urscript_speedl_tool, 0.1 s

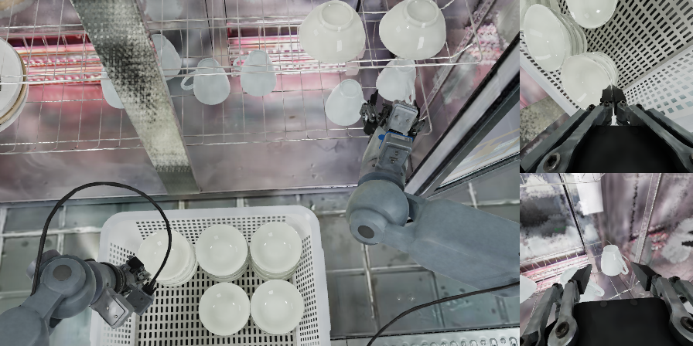R 266 835 505, 28 33 90, 95 3 -31, 73. L -241 1061 201, 23 94 24, -64 34 -70, 2. Camera 1193, 0 92 38, 100 0 0

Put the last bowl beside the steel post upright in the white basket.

speedl(in_tool([0.007, 0.005, 0.055, 0.00, 0.00, 0.00]), a=5) # right
rq_move(71) # right
speedl(in_tool([0.006, 0.002, 0.020, 0.00, 0.00, 0.00]), a=5) # left
rq_move(255) # left
